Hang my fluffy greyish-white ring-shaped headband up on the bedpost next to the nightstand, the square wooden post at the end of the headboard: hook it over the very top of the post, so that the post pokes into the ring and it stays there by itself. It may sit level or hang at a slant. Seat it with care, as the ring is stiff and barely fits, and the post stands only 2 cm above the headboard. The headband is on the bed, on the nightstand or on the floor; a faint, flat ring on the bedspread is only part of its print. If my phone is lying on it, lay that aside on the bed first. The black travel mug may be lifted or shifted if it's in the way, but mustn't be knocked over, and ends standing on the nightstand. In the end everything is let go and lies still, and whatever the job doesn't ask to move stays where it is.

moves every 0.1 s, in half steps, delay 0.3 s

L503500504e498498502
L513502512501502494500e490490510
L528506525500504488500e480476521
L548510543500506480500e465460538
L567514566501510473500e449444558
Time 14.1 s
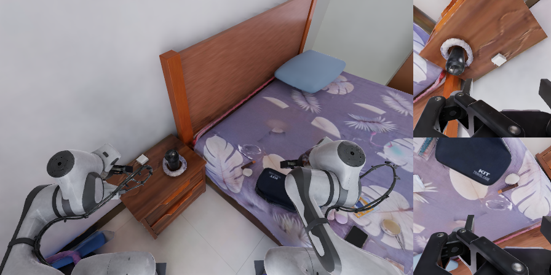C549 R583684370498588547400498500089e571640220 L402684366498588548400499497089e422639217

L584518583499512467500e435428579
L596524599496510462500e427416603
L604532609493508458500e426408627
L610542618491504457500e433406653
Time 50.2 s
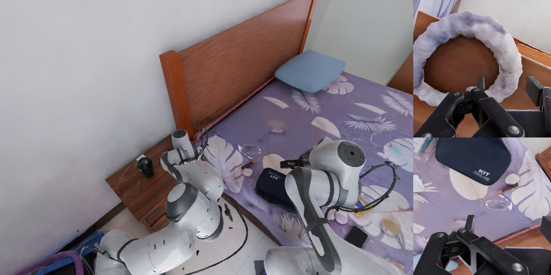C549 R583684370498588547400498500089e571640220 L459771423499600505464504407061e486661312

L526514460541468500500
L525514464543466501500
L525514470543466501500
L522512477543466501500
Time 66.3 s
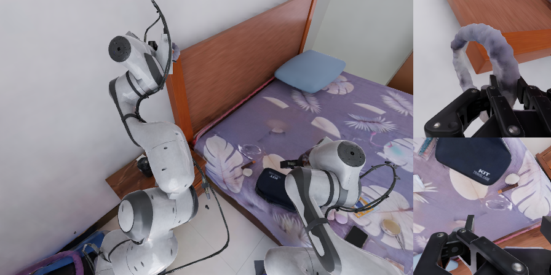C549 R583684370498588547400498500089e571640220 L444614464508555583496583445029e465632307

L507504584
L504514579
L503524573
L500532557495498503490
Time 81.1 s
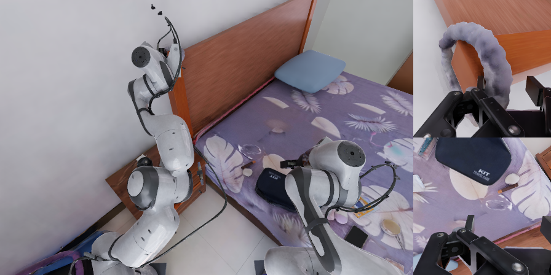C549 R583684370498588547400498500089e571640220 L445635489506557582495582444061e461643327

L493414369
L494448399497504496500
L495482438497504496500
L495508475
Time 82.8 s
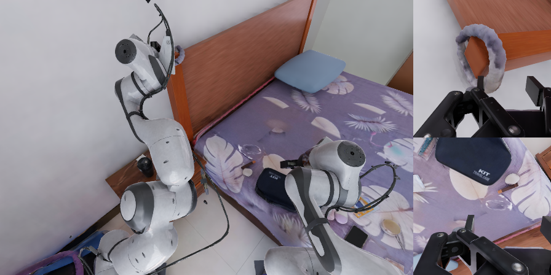C549 R583684370498588547400498500089e571640220 L444619470508555583496584445061e464634311

L502492502
L502492502
L502492502
L502492502
L500492502
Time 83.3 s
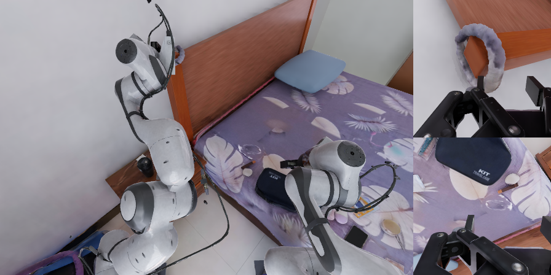C549 R583684370498588547400498500089e571640220 L444619470507555583496583445061e464634311

L500492502
L500492502
L500492502
L500492502
L502492502
L502494502
L502496502
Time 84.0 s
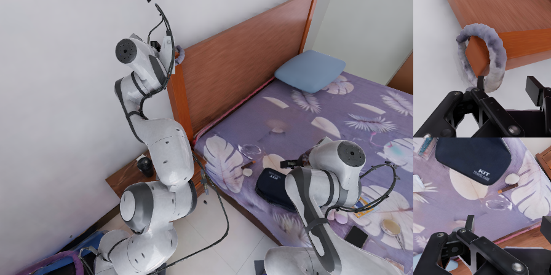C549 R583684370498588547400498500089e571640220 L444619470507555583496584445061e464634311

done
